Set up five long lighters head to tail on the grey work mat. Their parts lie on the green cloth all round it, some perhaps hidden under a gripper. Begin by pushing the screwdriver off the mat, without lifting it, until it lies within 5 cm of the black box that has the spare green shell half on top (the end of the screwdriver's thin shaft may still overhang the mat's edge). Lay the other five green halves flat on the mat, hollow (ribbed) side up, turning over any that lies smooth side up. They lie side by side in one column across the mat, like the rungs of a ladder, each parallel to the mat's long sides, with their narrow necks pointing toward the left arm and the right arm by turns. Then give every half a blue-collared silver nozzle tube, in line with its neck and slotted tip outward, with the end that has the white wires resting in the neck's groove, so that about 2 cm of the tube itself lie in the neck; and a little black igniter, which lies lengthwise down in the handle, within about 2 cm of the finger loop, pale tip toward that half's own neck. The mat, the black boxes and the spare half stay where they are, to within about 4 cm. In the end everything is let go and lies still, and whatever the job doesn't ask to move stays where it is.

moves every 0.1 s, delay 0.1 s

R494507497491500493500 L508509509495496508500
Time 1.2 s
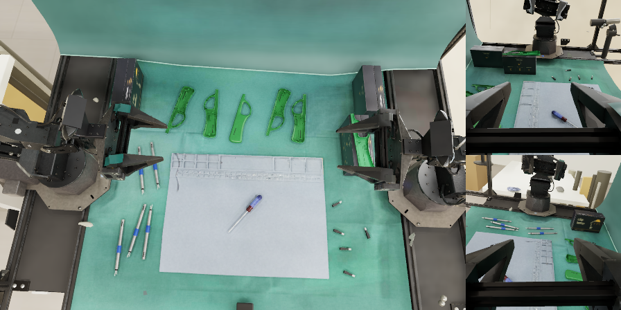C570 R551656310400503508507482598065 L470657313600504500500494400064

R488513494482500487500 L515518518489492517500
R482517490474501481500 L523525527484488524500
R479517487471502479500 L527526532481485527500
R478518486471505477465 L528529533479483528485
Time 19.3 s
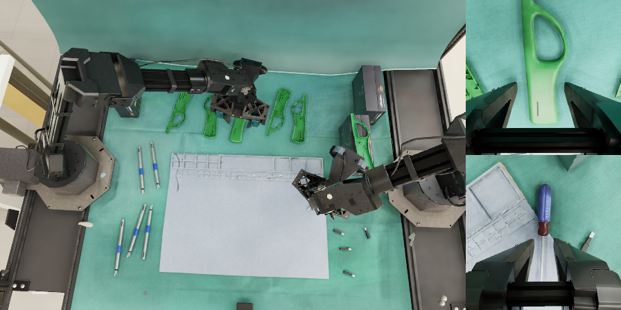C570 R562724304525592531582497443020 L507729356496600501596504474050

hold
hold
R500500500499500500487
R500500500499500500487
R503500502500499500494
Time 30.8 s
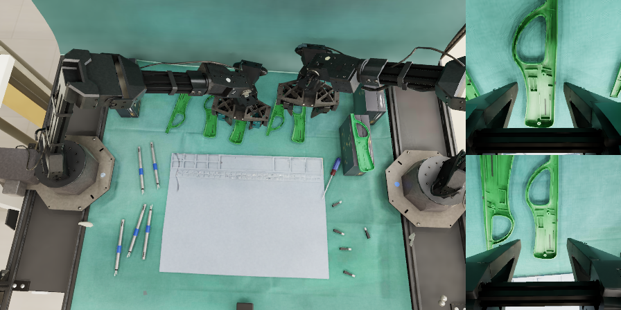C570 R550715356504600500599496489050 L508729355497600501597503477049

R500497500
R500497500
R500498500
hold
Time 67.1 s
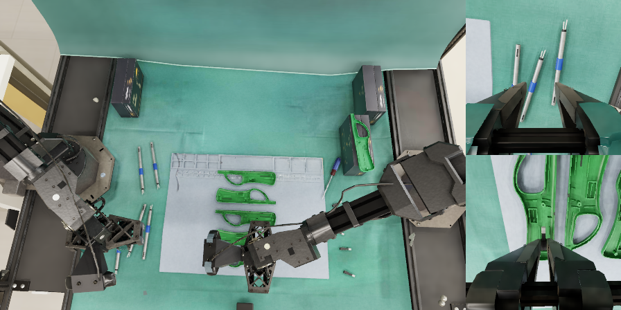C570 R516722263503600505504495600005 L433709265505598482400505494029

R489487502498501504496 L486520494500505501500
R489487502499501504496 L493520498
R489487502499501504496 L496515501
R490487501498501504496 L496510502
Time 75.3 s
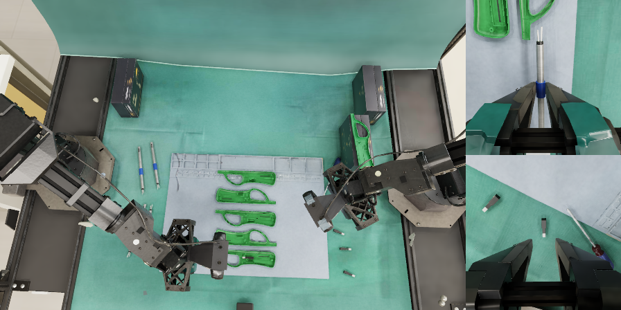C570 R566718295498600503454497589024 L479722262520598503496503400009

R499518499499502501500 L512508514
R499518499 L509511510
R499517499 L506513505
R499513500 L503512502
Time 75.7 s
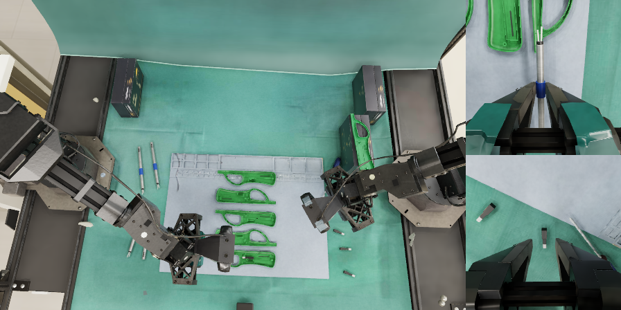C570 R566723295498600502455497589024 L482722264522598502496503400009

R500510500 L502510502
R500506500 L501508503
R499503500 L501507504
L499507504
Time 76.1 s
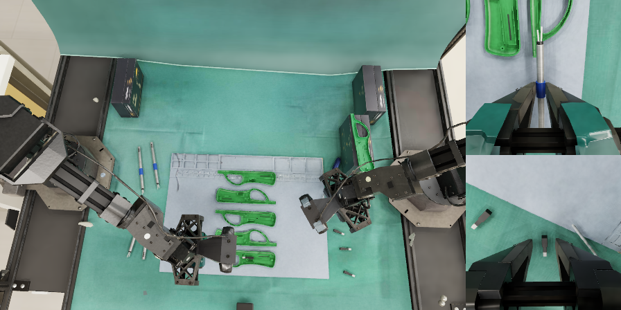C570 R566727295497600502455497589024 L483724264522598502496503400009

L499507504
L500505503
L500503502
hold
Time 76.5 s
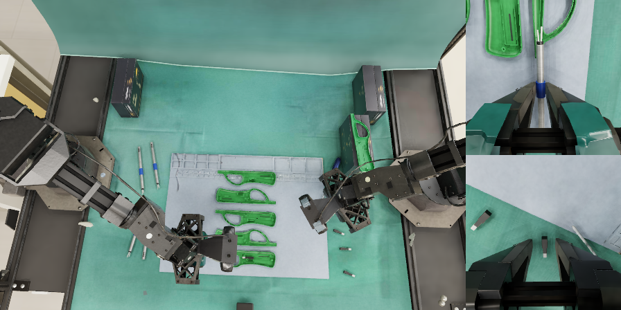C570 R566727295497600502455497589024 L483725265521598502496503400009

hold
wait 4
R500500500501500500476 L500502500
R500500500500500500476 L501504500
R500500500500499500489 L501504500
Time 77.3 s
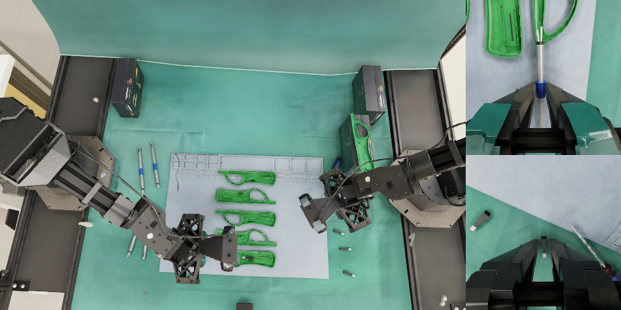C570 R566727295497600502456497590008 L483726265520598503496503400009

L501502500
R496494498500499501500 L501501500500500500514
R492488498500499503500 L500501500500500500512
R494476497 L501500500500500500509
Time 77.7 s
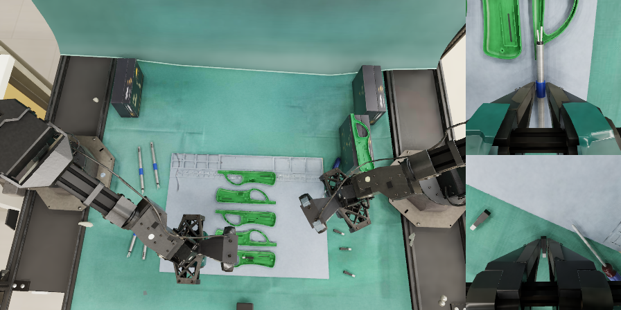C570 R566727295498600503456497590005 L483727265520598503496503400015

R496466497499500503496
R480463486499507502496 L500495500499500500500
R462465476500514502496 L501489499499500499500
R444476468500517502496 L500475501499498498500
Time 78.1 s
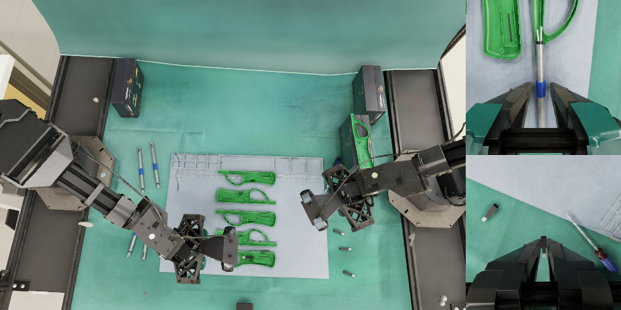C570 R563717294497600503462496593005 L483727265519598503496503400019

R435488466500518501496 L499462502499496497500
R429493468500517501496 L489461514499484495500
R426494469500516501496 L478467526500473494500
R425495471500514501496 L468479536501466493509
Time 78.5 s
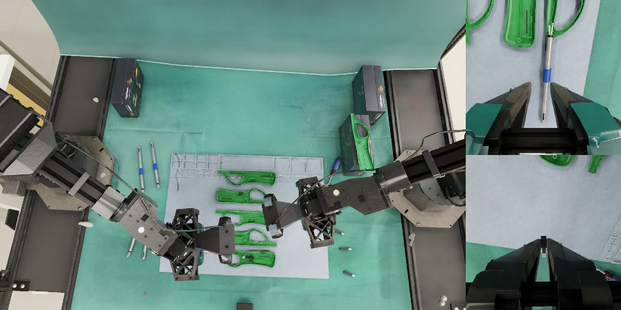C570 R542714285499600504485496599005 L482716269522597505510503401019

R425497472499513501496 L463488540503464493509
R433498476499510502496 L460493541504464494505
R441500479499508502496 L459495542505464495500
R454502485499505503496 L459496543506463495500
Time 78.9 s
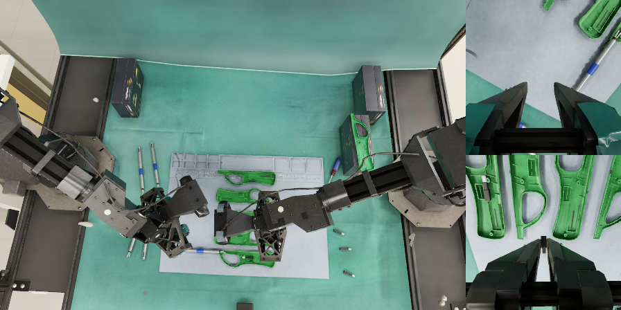C570 R519717278502600504500496600005 L471711284524595518556501417028

R464502490499503503496 L459497543507463496500
R475499493499501503496 L459497543508464497500
R481497494499500503496 L458497544509463498500
R486494496499500503496 L458498545509462500500
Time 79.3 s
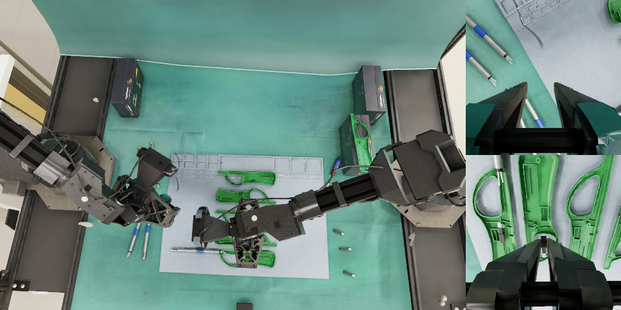C570 R509721276503600504503496600005 L458709300517593534588501453028

R489490497499500503496 L458497545509462500500
R491488498499501504496 L460501543508463501500
R492488498499500504496 L462505540508466502500
R492488498499500504496 L470511530506475503500
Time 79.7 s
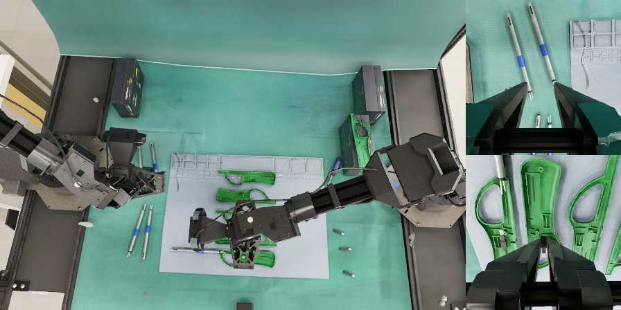C570 R508722275503600504503496600005 L445708315500589545600501498028

R493487499499500503496 L478516521505483503500
R494489499499500503496 L486518512503492503500
R495491499 L490519507502497503500
R496492500 L493513504502500503500
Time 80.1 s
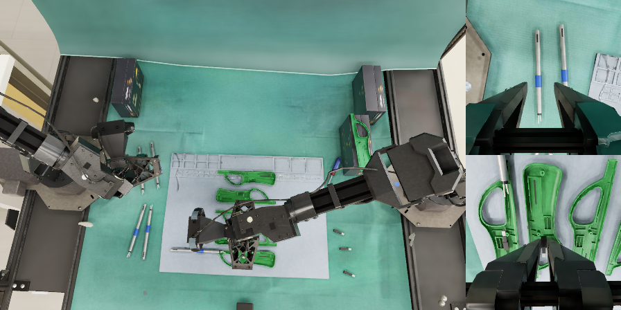C570 R507721275502600504503496600005 L439712321491588547598501518028

R497493500 L493507504502499503500
R498494500 L493504504503500503500
R499497501 L494503504502499502500
R500498500 L494503504502500502500
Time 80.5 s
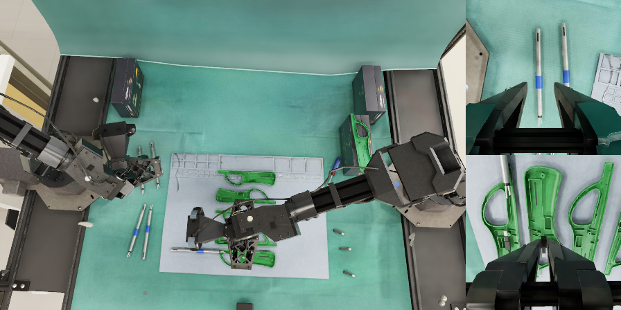C570 R506720275500600503504497600005 L439714321490588547598501518028

L493503504502500503500
L495503503
L497501502
L498500501
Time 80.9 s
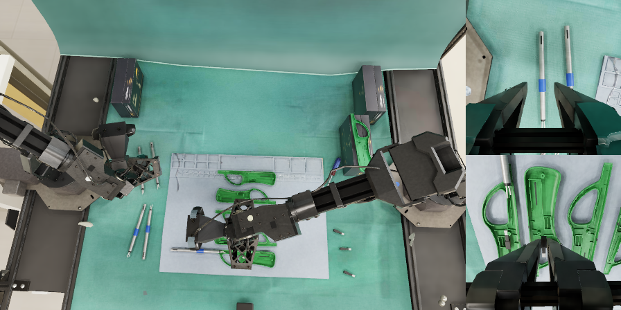C570 R506719275500600503504497600005 L438715322489587548598503518028

hold
hold
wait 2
R500502499 L501505500
R498504500 L501510500
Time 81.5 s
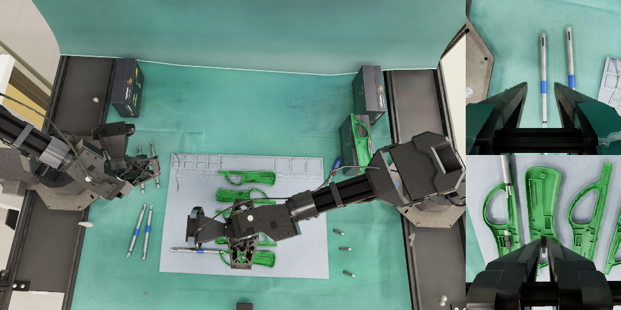C570 R506719275500600503504497600005 L438715322488587548598503518028

R497508499 L502517500500500500500
R495511499 L502521500
R496515499 L502522501
R496519499 L501521500
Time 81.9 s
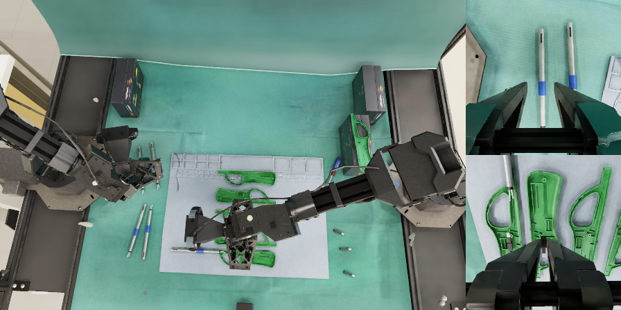C570 R505719275498600503504497600005 L438720322488587549598503518028

R497517499 L500517501
R498516501 L500513500
R500513501 L500507500
R500511500 L500504500
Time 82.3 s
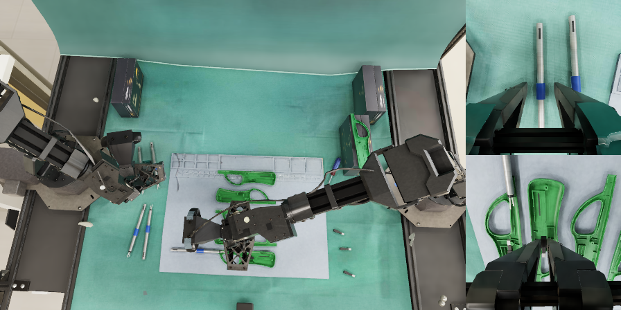C570 R504721274498600503504498600005 L438726322488587549598503518028

R501510500 L500502500
R501511501
R501511501
R501509501
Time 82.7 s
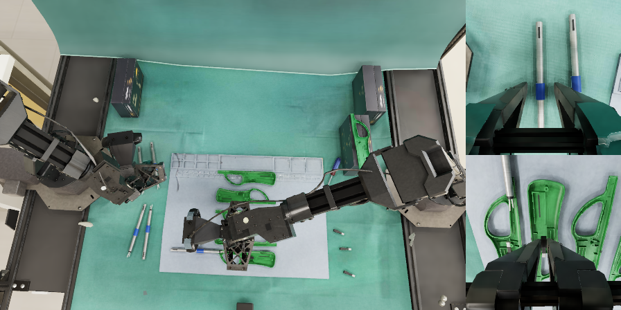C570 R504722274499600503504497600005 L439726322488587549598503518028

R500505501
R500502501
hold
hold
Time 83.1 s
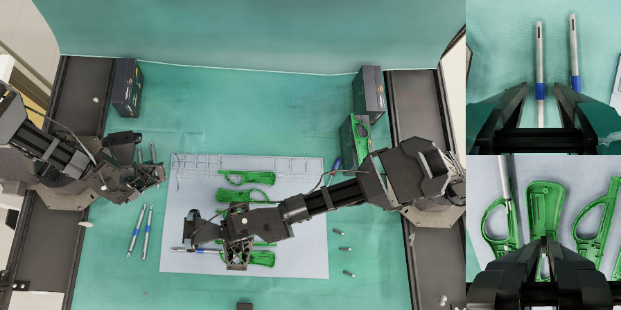C570 R504724274500600503504497600005 L439726322488587548598503518028

hold
R500502500 L500500500500500499473
R499503500 L499500501501499500473
R500504499 L499500500501500500486
R500504500 L500500500500500500492
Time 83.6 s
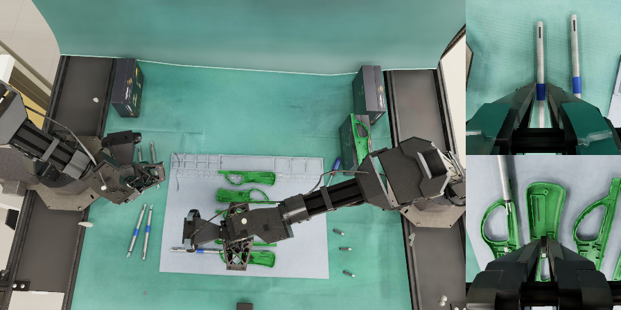C570 R504725274500600503504497600005 L438727323488587549598503519009

R500502500500500500514 L505495498499500498492
R501501500500500500507 L508491497499500497492
R501501501 L507478496
L507468496499502498492
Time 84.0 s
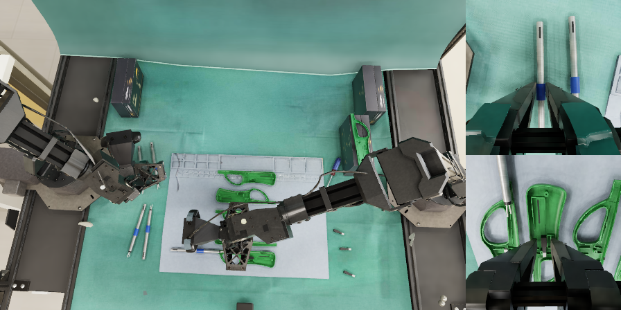C570 R503725274499600503504497600013 L439725323489587549598502519009

R500494500 L521465487499512499492
R500489500500500501500 L534468478499521499492
R501477500500497501500 L548478468499531499492
R502465500500495502500 L556487463499536499492
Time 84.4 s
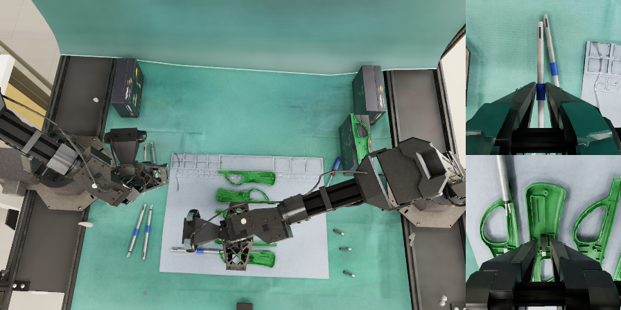C570 R504725274500600503503497600012 L446715318497587549600502503009

R512463500499483502500 L560493460499538499492
R520466501499472503500 L561495459499539499492
R530477501499465501513 L561496459499539498492
R534485502500463501513 L562495459499539498492
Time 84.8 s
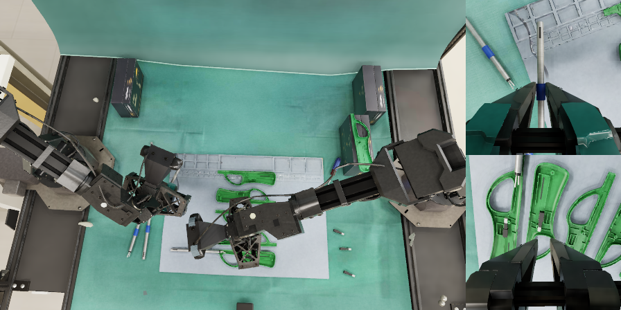C570 R507715275498600502479497598014 L466713305517588545591504458009

R536490500500461500507 L561495458499539498492
R537493498500460500500 L562494457499539498492
R538494498500460500500 L562494457499538498492
R538495499500461500500 L562493459499537497492
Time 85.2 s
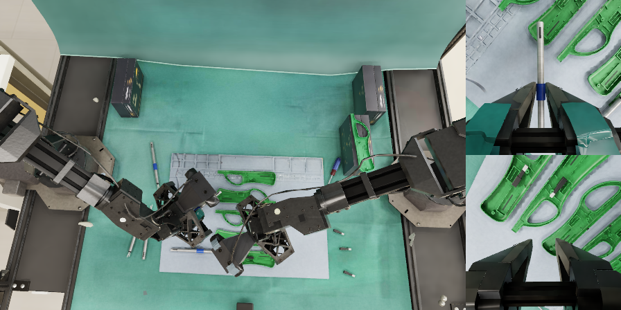C570 R518713276497600502435497576024 L485714289535588532559505420009

R537496500500461501500 L562493460498536497492
R538497500500461500500 L562493460497536497492
R538498501500461500500 L557494465497530497492
R538498500500461499500 L552496469496524497492
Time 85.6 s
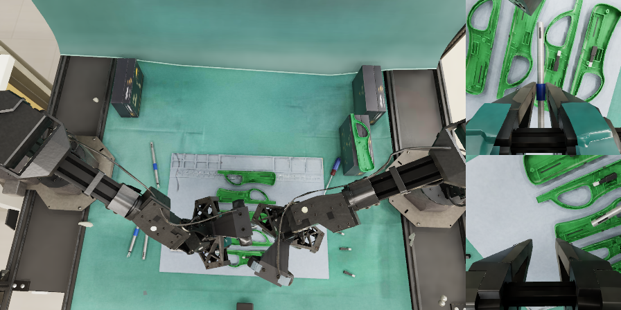C570 R529711276496600500407496536024 L504715275545588513516507402009

R539499500500461499500 L542499476496514497492
R539499500500461499500 L535501482496508496492
R539500501500461499500 L527499487497503496492
R539501501500461499500 L522497490497501496492
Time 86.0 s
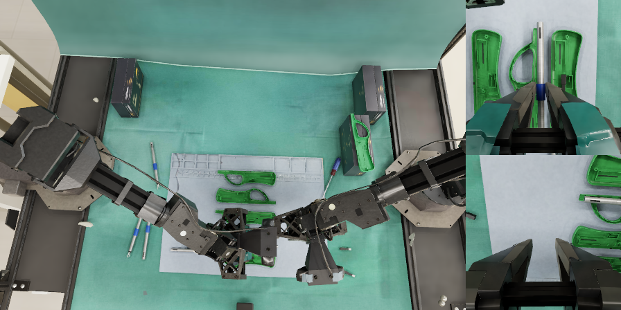C570 R541710275496600498401495487024 L515719267545589504498505400009

R540502501501461499500 L516493494498500496492
R540502501501461498500 L512489495498501496492
R541504503501460498500 L510487497498501496492
R540505504501461498500 L509486496498500496492
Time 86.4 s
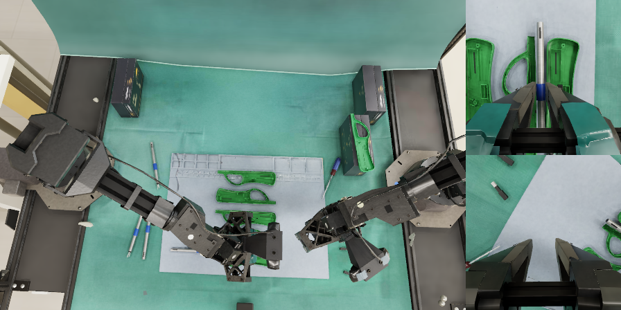C570 R553709275496600497419495441024 L517721266545589504497505400009

R538508503501464498500 L509486496497500496492
R536511502502467498500 L510486496497500495492
R529516502502475497500 L508488497498500496492
R523520502501483497500 L505490498499500497492
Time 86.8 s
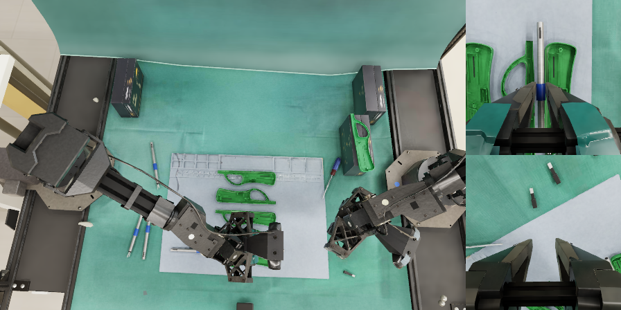C570 R563710275496600496451495413024 L518720265547588502497504400009

R516522502501491497500 L503492499
R512521501501496497500 L502493499
R511517501502498496500 L501495499
R511513501502499496500 L501496499
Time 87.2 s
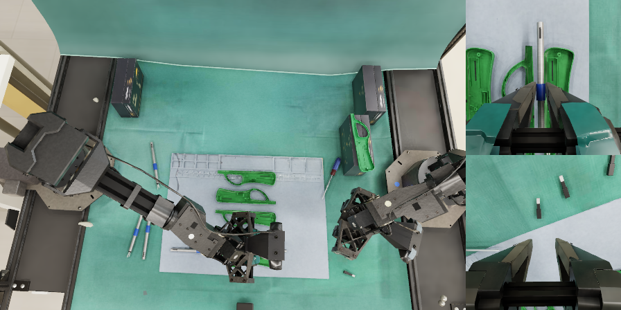C570 R566714275495600495460494408024 L519719265548588502497503400009

R511510501502498496500
R511509502502498496500
R511509502502499495500
R511509502502499495500
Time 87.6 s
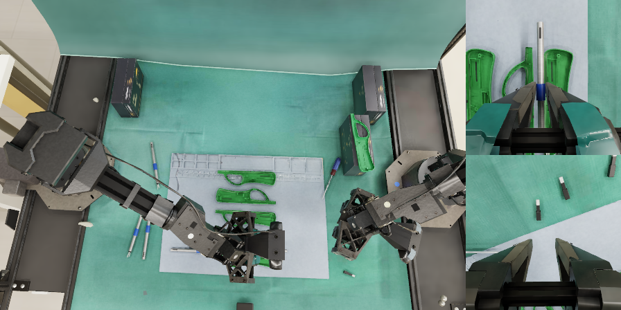C570 R566715275495600495461494408024 L519718265548587502497503400009

R508507501502499497500
R505504500
R503502501
R502501501
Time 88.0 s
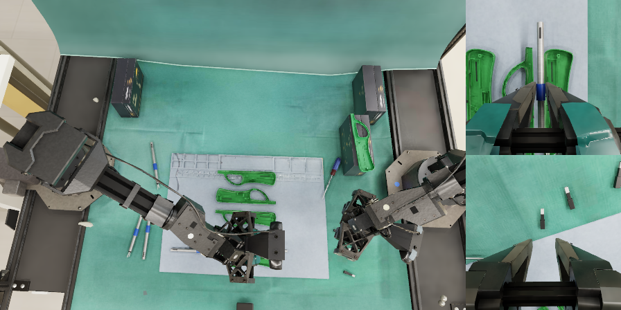C570 R568717275498600497462497408024 L519718265549587502497503400009

hold
hold
hold
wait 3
R500504499 L508501503
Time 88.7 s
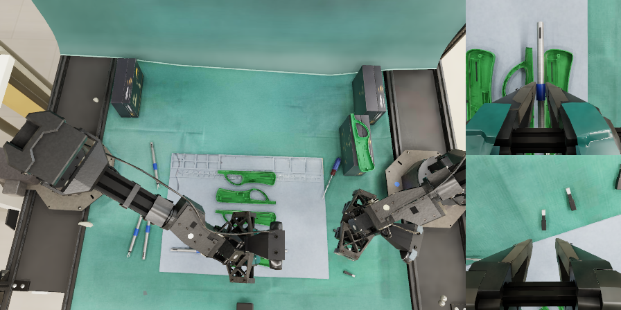C570 R568717275499600497462497408024 L519718265549587502497503400009

R500508499 L517502507
R500514499 L529507511
R500518499 L537514515
R500519499 L536518514
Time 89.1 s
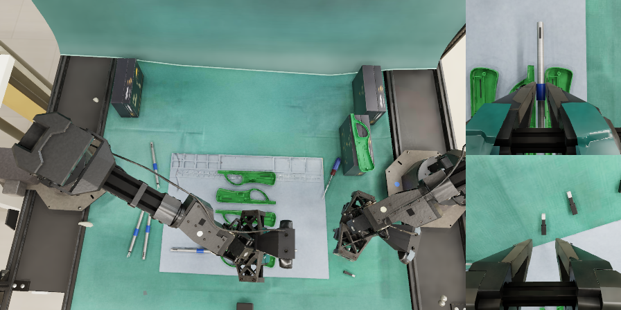C570 R569720275499600497462497408024 L527716266550586500497503400009

R501518500 L532521511
R500513500 L524521506
R501510500 L517521503
R500505500 L510517501
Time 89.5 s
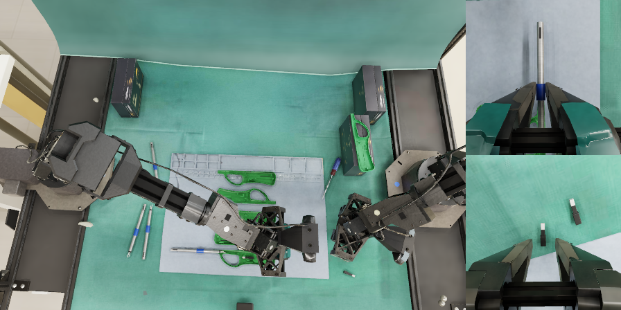C570 R569726275499600497462497408024 L538720268550587501498502400009

R500503500 L506514501
L503512503
L501511504
L500510504
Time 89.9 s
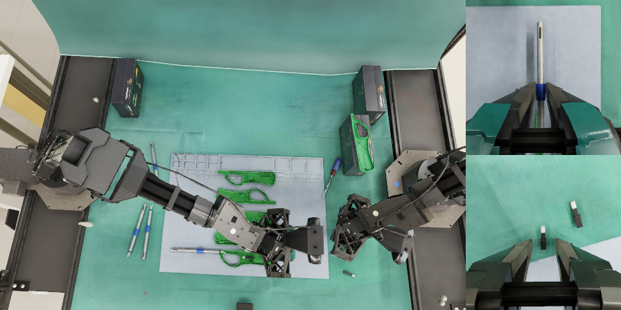C570 R569727275499600497462497408024 L540722267550587501498502400009

L499510504
L499509503
L500506503
L500504502
